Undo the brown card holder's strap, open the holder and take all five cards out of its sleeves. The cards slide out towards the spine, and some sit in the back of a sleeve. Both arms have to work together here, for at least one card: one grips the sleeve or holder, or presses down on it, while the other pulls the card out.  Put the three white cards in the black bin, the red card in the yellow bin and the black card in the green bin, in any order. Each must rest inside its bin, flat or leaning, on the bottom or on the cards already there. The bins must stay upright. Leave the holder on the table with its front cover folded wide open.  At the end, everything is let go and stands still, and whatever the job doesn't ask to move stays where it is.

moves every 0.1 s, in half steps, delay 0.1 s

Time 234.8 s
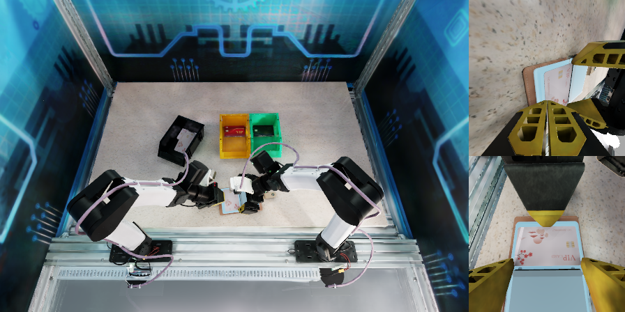C559 R505729336433574491487500599084 L495730335567574508573432508000

R558488503502500494500 L465542483490496520500
R566490503500498492500 L463542483489494522500
R571492500501498490500 L464542481489494522500
R556494496501496490500 L470532483490496518500
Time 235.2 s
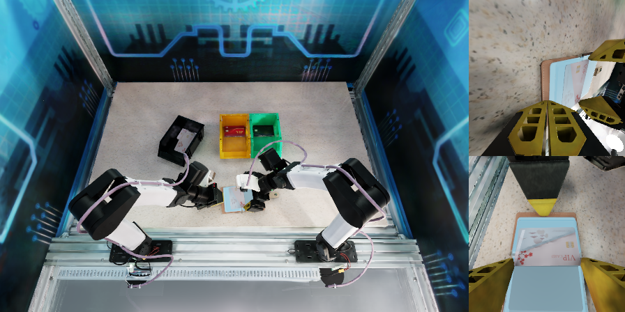C559 R511728337432573492488500599084 L494731335565575509575434508000

R548496491502496492500 L474528484491498516500
R546494493502496492500 L474528484491498516500
R548494493502498492500 L475528484492498514500
R538496492500496492500 L475526484492498514500
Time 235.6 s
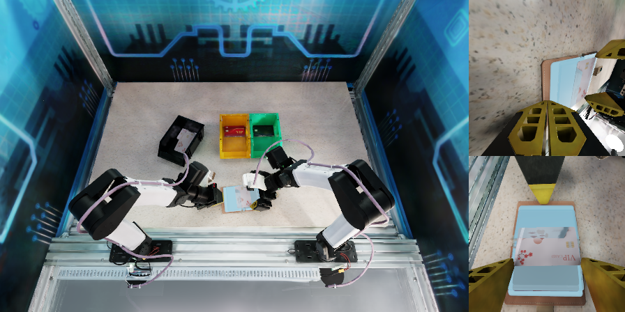C559 R517728338434574493488500599084 L493732335565575509575434508000

R530490490502496494500 L475526484492498514500
R528486492502496494500 L475526484492498514500
R528480492500498494500 L475526484492498514500
R526476491500498494500 L475526484492498514500
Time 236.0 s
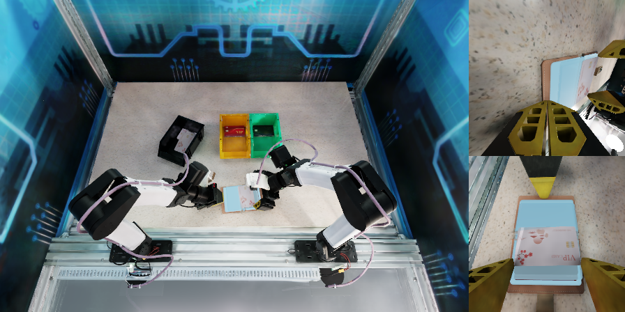C559 R519728338434575492488500599084 L493732335565575509575434508000

R523470492 L475526484492498514500
R518472495 L475526484492498514500
R511472497 L475526484492498514500
R506474500 L475526484492498514500
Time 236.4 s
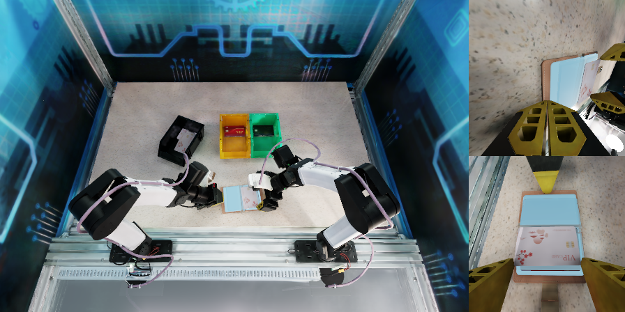C559 R521727337436576492489501599084 L493732335565575509575434508000

R506474502 L475526484492498514500
R505474504504496501500 L475526484492498514500
R506474502 L475526484492498514500
R503476505506496502500 L475526484492498514500
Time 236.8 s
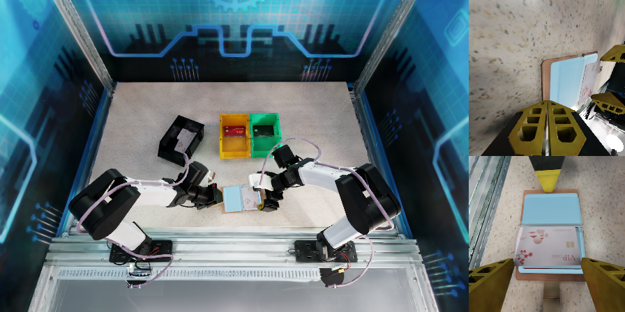C559 R522726337437577491488502599084 L493732335565575509575434508000

R499482504506498502500 L475526484492498514500
R499492502 L475526484492498514500
L475526484492498514500
L475526484492498514500
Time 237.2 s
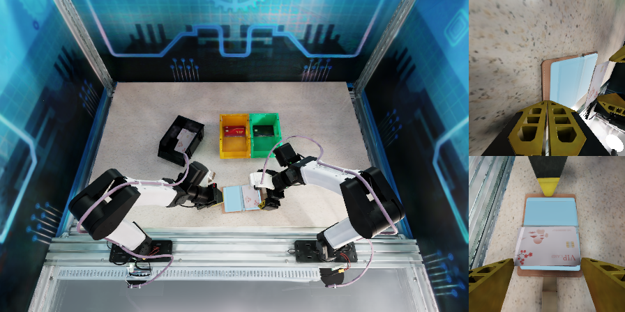C559 R522724337436577492487500599084 L493732335565575509575434508000

L475526484492498514500
L475526484492498514500
L475526484492498514500
L475526484492498514500
L475526484492498514500
L475526484492498514500
R497474503498500514500 L484496491492498514500
R495450503496502526500 L492464498492498514500
R491442503495502538500 L505442504493498502514
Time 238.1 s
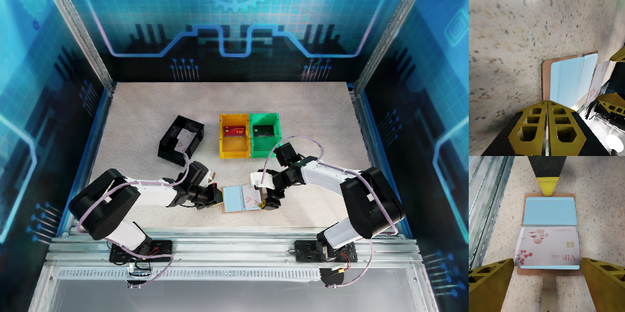C559 R523723338435576493488499599084 L493732335564577508576436509000

R482442499493498544500 L524422509499500483508
R476458497490496547500 L552402522506502458511
R474466496491494550500 L572388532508504444505
R473474498492494548500 L583376537511504434512
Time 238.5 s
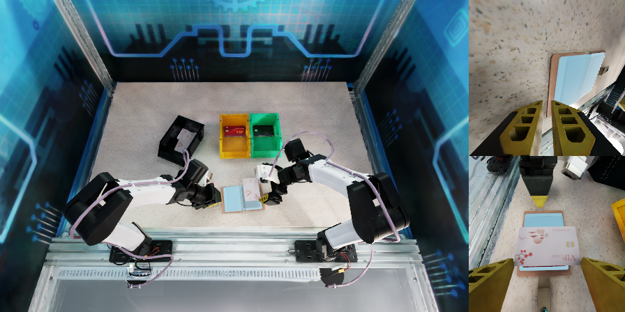C559 R522715340423564495492498600084 L491730334560580505579440515012

R477486493489494543500 L587370538516506432508
R480494490489494538500 L583372535517506434500
R484498489490496528500 L569388529518508445500
R489500488488498519500 L560396524517508449509
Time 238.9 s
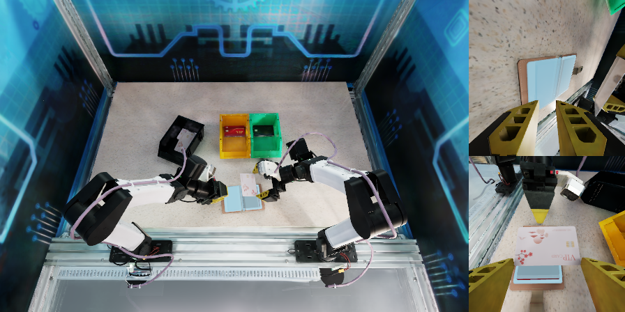C559 R519712342413548494491496599084 L498722337574567507566426515021

R491502487488498513500 L553402520516508453509
R496508484486498511500 L551406519514508454500
R497512482487498509500 L547410518514508458500
R499514481486498506500 L545412516514508458500
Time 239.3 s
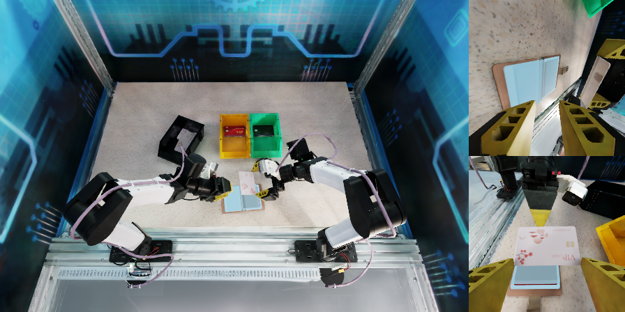C559 R519711342411545494490495599084 L501718339580559509558420514030

R498512485488498505500 L544416515514508460500
R498504491493498504500 L542418513513508462500
L540422512513508464500
L535428510512510468500
